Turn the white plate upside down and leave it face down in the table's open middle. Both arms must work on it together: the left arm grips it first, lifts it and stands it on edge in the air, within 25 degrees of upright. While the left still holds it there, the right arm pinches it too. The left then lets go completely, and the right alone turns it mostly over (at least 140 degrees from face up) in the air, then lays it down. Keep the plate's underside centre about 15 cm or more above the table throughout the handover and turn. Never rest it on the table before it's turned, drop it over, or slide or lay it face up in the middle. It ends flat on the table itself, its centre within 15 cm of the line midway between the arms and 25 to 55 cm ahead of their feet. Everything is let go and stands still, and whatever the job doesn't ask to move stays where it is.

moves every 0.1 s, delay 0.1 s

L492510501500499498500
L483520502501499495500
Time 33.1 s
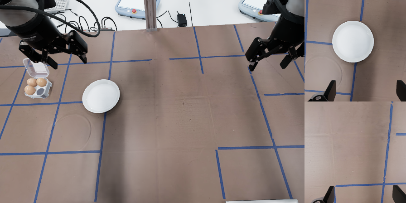C565 R580606322506599484600494502088 L432597324504600506599495515087

L469539503501498491493
L457554504502497487493
L450565505502497484481
L446573505503496482481
L446578505503496480474
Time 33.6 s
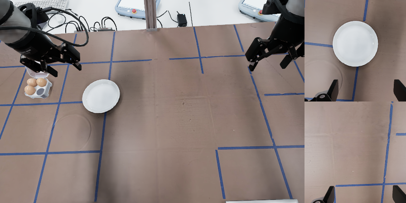C565 R580606322506599484600494502088 L423609325514599507597485517081

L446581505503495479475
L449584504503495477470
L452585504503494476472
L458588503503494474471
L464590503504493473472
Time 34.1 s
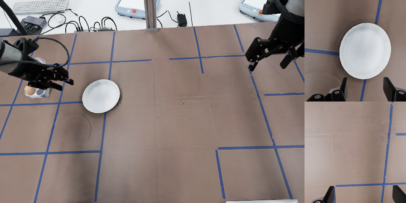C565 R580606322506599484600494502088 L407633327536593511590463521049

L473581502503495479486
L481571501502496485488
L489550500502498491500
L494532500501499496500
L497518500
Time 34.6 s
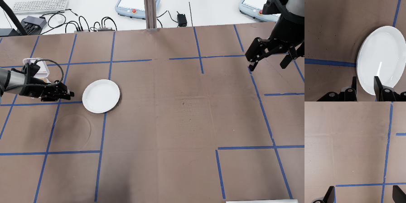C565 R580606322506599484600494502088 L400656327553584516580445524028

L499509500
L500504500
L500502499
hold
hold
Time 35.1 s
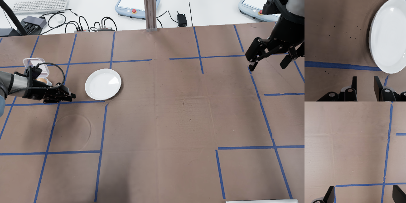C565 R580606322506599484600494502088 L399659327553583516580444524028

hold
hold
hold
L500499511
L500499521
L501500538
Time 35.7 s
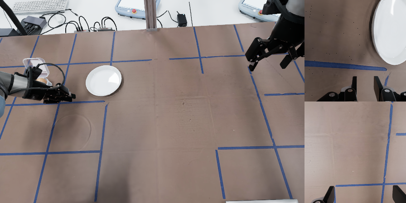C565 R580606322506599484600494502088 L399660328553583516580444524028

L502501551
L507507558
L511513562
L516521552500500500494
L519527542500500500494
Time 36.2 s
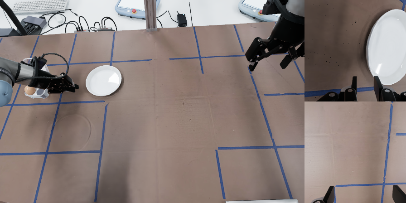C565 R580606322506599484600494502088 L400661342553583516580444524028

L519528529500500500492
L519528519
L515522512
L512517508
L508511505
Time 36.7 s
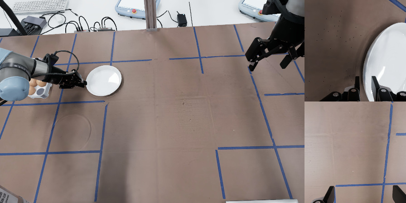C565 R580606322506599484600494502088 L405669350553583516580444524020

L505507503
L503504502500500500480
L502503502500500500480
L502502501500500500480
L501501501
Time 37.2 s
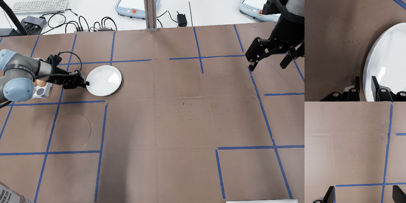C565 R580606322506599484600494502088 L407671351553583516580444524013

L501500501500500500494
L501500501500500500495
L500500501500500500495
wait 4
R489497495501497503500 L501490499
R478495489502493505500 L501479498
R458490480504487510500 L505459492496500502495
R442486472506482513500 L509441488492501503495
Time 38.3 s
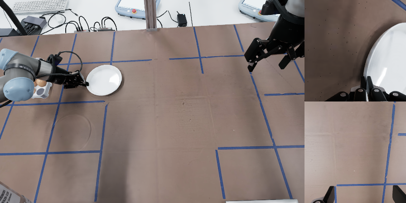C565 R578606321504599484600496504088 L407670351553583516579444524005

R429484467508478517500 L517429480483502507495
R422482464509476519500 L523421473475503511495
R419483463509474520491 L529422467469503514495
R419484464509473520491 L533424463466504516495
R420485465510472521485 L537430461464504517495
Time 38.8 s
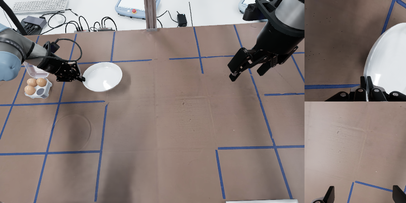C565 R557602311490599491596512527088 L412650345547588498584456532005

R422487467510472521485 L539434460463504517495
R424489469510472521485 L542440459463504517495
R426490471510472521488 L544446459462504517495
R429492473510472521485 L546451458462505517495
R431493475509472521488 L548454458462505517495
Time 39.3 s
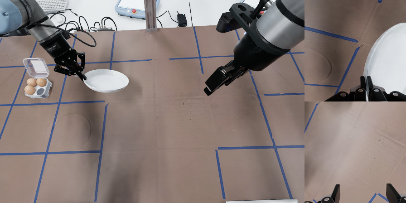C565 R534598301470595495579527554071 L424631334531587462590486540005

R434495477509472521485 L551459457462505517495
R436497479509473521487 L554462456462505517495
R439499482510473521486 L558466453462505517495
R441501483510473521488 L561469450462505517495
R444503486510472521488 L563475448464504517495
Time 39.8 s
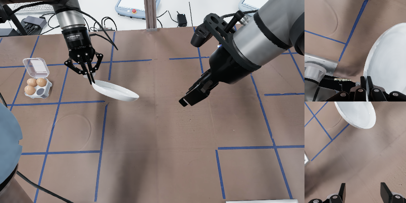C565 R514597295452587492553536577055 L440619321515568429592517535005

R446505488509472521491 L564479446467504516495
R454506491508475519494 L556485451473503513495
R461506493507479516500 L549489457479502510495
R474505496505486512500 L534494470486502506495
R483503497503491507500 L521496481492501504495
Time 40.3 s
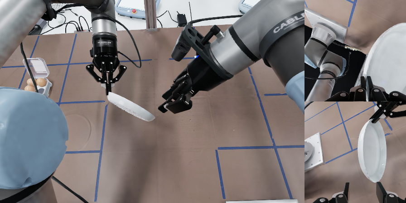C565 R499598291438577485523536590045 L458614306504544410589540523005

R491502498502495504500 L512498489496501502495
R495501499501498502500 L506499495
R498501500 L503500497
L501500498
hold
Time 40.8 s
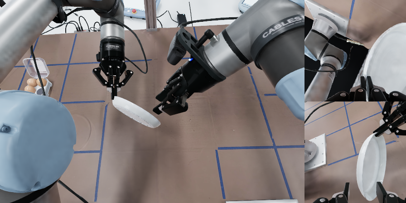C565 R496599291435574483516535592045 L462613303502539408588543520005

hold
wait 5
R492508497
R485515495
R474527492501501500491
R466536490501501500491
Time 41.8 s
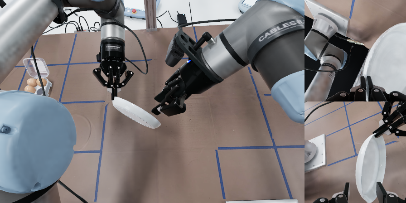C565 R495600290435574483516535592045 L462613302502539408588543520005

R466537490501501500487
R468535490500501500487
R474528492500500500491
R480521494500500500494
R487514496500500500491
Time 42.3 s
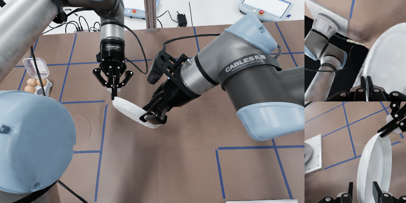C565 R486610288435574484517535592032 L462613302502539408588543520005

R492509497500500500492
R495505498500500500469
R497503499500500500470
R498502499500500500474
R499501499500500500476
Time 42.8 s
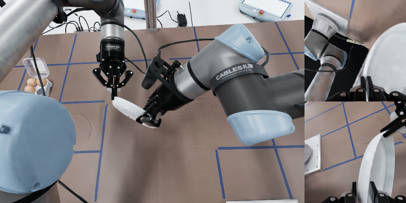C565 R483613287435574484517535592019 L462613302502539408588543520005

R499500500500500500486
R499500500500500500486
R500500500500499500486
L501500500499499500525
L501500500499499500525
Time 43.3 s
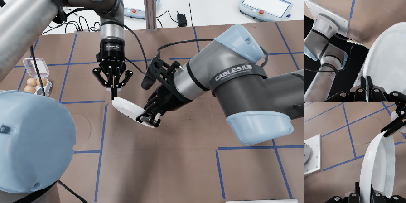C565 R483613287435574484517535592015 L462613302501539408588543520005

L498494510499499500533
L495490519500500500533
L479481527502505497534
L464473531504510494521
R504498501496501501490 L448468526506515491523
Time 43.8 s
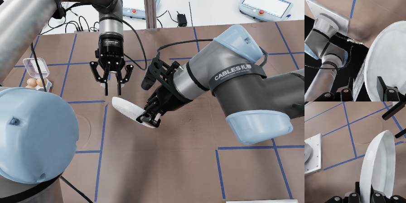C565 R483614287435574483516535592015 L460610306501539408589542519037

R507498502491502503490 L436465519507517489522
R513497504481503506490 L428465510507518488518
R518496505473503508490 L423465502507518488516
R520496508467504510490 L431469497506515490511
R521495510464504512490 L439475494505512492510
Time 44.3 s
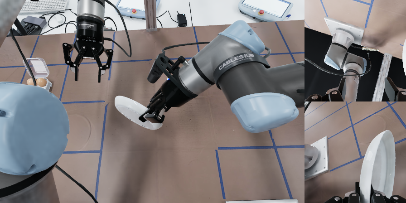C565 R485613287432569475516547587015 L442600311491546411595531506063

R520496512462505512490 L457483495504508495500
R519496514461505513490 L473489496503505497500
R517498516460505513490 L485494498502503499500
R516499517460505513490 L492497499
R514501518460505512490 L496499499
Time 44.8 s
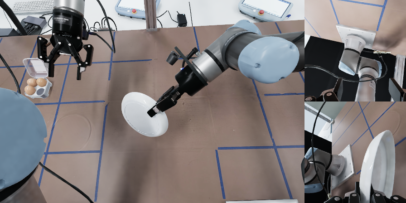C565 R491612291424546454512579560015 L430595310487550414597526500070

R513502519460505512490 L497500500
R511505519460505512490
R510507519460505512490
R509515518463505511490
R509523516465505511490
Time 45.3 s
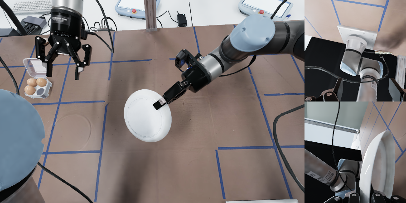C565 R495613296418515445502597522015 L429595310486550415597526499070

R507545512475504508490
R505564508483503505490
R503573505491502503490
R501576502495501501490
R501567500
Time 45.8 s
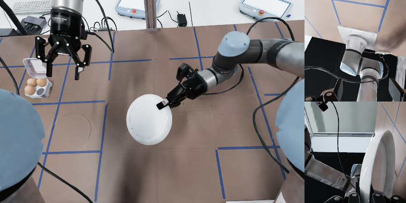C565 R497627299415495447495600498014 L429595310486550415597526499070

R500557499
R500539499
R500525499
R500514499
R500508499
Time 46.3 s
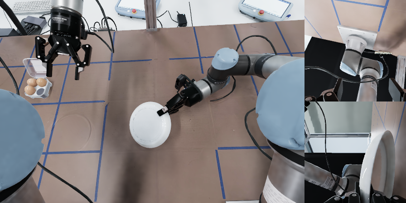C565 R497642300415494447495600497014 L429595310486550415597526499070

R500504499
R500502499
hold
hold
hold
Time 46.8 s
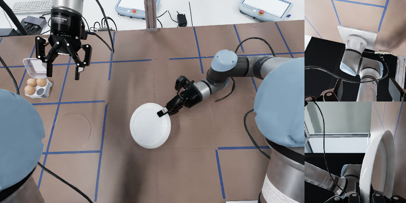C565 R497644299415494447495600496015 L429595310486550415597526499070

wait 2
R500508500
R500518500
R500524500
R500528500
R501525500503500495514
R502521501506500491508
R503521501511500483521
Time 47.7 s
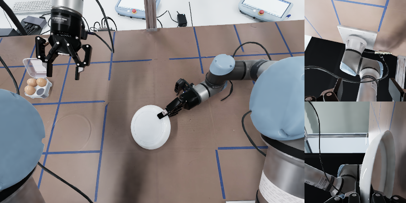C565 R497650299415495447496600497015 L429595310486550415597526499070

R503519502515500477521
R503522502518500471530
R503523503520500468522
R503525504521500466525
R504525505522500466521
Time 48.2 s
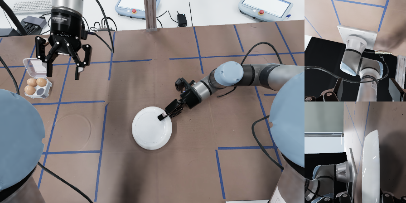C565 R498657299418523448520597512039 L429595310486550415597526499070

R506524506521501467518
R508523508521501468513
R512519510518501472508
R516516512516501475500
R518511513512501482500
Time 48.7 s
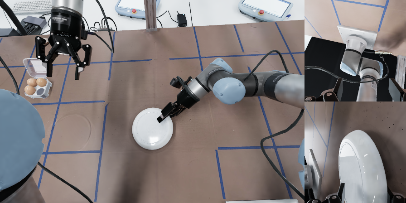C565 R500664301432559457551581531059 L429595310486550415597526499070

R519507514509500487500
R520503514506500492500
R521501514503500495500
R517500511502500498500
R512499509
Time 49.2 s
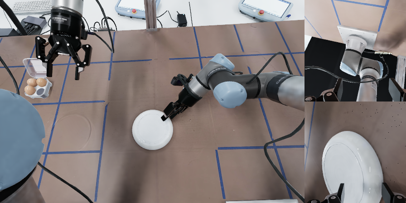C565 R506667304441571463561570537060 L429595310486550415597526499070

R507499506
R504499504
R502499502
hold
hold
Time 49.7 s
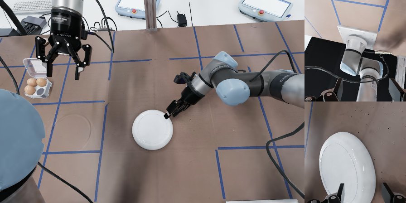C565 R508667306441572463561570537060 L429595310486550415597526499070

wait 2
R506490504502500497507
R513481509503500494507
R523462515505500491517
R531446519507500488517
R535433522507500488520
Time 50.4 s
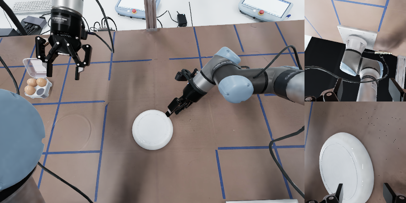C565 R511662308444575465564566539065 L429595310486550415597526499070

R537425522507500488518
R533430520506500490515
R528438516505500491511
R520456511504500494506
R512472506502500496500
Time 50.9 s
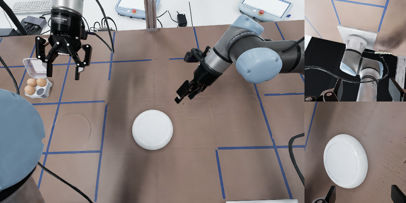C565 R521642314453583470571556544085 L429595310486550415597526499070

R507485503
R503493501
R502497501
hold
hold
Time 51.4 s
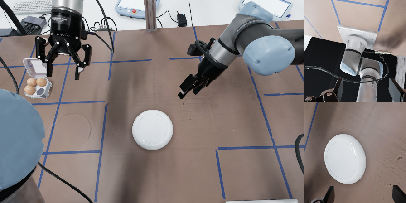C565 R523637316455585471572553545088 L429595310486550415597526499070

hold
hold
hold
hold
hold
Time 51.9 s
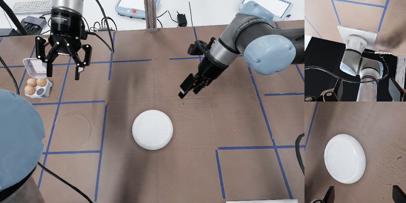C565 R523637316455585471572553545088 L429595310486550415597526499070

hold
hold
hold
hold
hold
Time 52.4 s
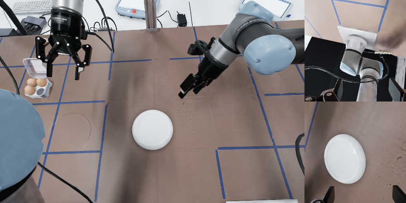C565 R523637316455585472572553545088 L429595310486550415597526499070

hold
hold
hold
hold
hold
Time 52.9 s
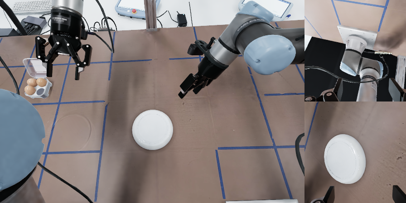C565 R523637316455585472572553545088 L429595310486550415597526499070

done
